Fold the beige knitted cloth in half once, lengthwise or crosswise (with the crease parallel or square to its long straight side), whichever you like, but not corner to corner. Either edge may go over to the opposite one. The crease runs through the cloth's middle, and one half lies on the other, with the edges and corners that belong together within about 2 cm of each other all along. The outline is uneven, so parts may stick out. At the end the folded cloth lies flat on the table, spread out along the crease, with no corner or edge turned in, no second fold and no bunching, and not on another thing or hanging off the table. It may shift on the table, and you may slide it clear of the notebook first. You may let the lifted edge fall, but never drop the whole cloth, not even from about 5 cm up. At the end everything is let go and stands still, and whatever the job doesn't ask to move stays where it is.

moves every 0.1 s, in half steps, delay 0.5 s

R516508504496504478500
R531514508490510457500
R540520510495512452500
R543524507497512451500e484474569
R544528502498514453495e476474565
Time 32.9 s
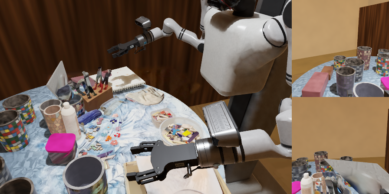C534 R459589474413524456455500589062e577582491 L490593318404528508507498600062e603584351

R545530504500516456495
R546532496500518456495
R547532491499520459500
R549536489500522461500
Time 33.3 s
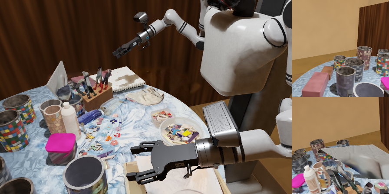C534 R466593475422549460468523592062e575580498 L490593318404528508507498600062e603584351

R550540486502524460500
R551542480503526464500
R549542476504528468500
R552546471502530468494
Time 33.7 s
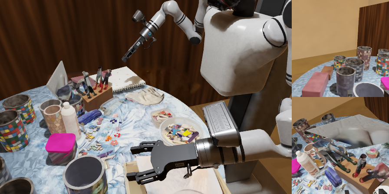C534 R477601474439573471495533594057e565576505 L490593318404528508507498600062e603584351

R550546470502530470494
R551550467505530472494e467502472
R551552465505532472500e470500475
R546550471508532477500
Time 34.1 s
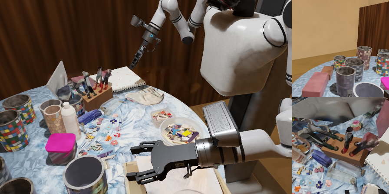C534 R488611470455588483524530592056e555577502 L490593318404528508507498600062e603584351

R546548465509534479500
R545548461507534481500
R543546461508534483500e489504461
R540544464508534485494e488500470
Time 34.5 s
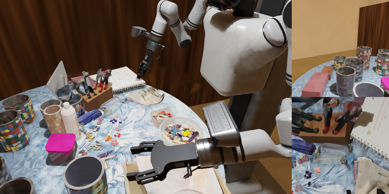C534 R498620465470595493548522585049e550578494 L490593318404528508507498600062e603584351

R533540470509532489494
R529536471509534494494
R529532469508534498500
R516518481504520499500e496500486
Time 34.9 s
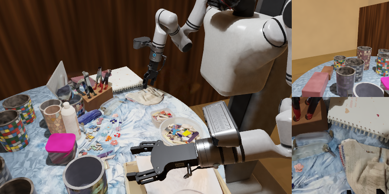C534 R507630458483598505571508570049e548580484 L490593318404528508507498600062e603584351

R506504490e489496507
R497498503
hold
hold
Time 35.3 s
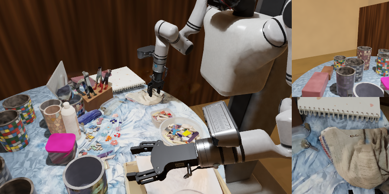C534 R513638454491598515587500550042e548581478 L490593318404528508507498600062e603584351

R502514514500498500500
R505526528
R507534531
R504532524500498500500e502494551
